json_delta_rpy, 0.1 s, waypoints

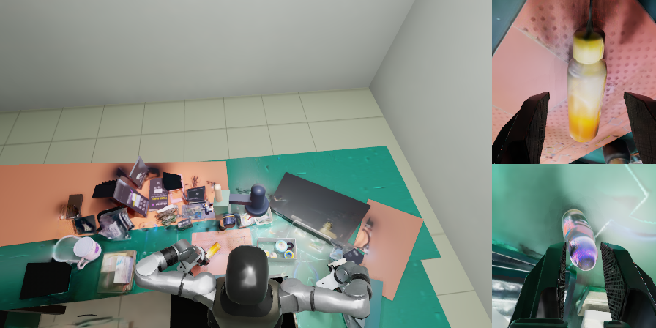R 77 -322 63, -14 16 -98, 86 50 -4, 21. L 148 193 57, 15 -13 -98, 66 75 -1, 50. Camera -91 17 1199, 53 2 -85, 7 -100 2

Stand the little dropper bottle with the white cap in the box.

{"right": {"position": {"x": 24.6, "y": 29.7, "z": 51.2}, "rotation": {"roll": 0.7, "pitch": -1.5, "yaw": 0.2}, "grip": 0.12}, "left": {"position": {"x": 0.7, "y": 0.1, "z": -0.6}, "rotation": {"roll": 0.0, "pitch": 0.4, "yaw": 0.3}}}
